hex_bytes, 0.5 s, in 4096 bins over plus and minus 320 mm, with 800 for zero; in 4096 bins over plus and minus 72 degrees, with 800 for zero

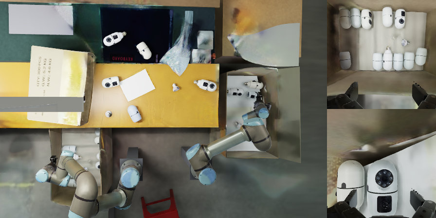R 983 2428 -13, 18 91 38, -10 40 -91, 87. L -595 2147 -487, 0 100 0, 0 0 -100, 88. Camera 2660, 8 100 -4, 100 -8 0

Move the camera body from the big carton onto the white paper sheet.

8017FD93F800800800000800800800800800800000
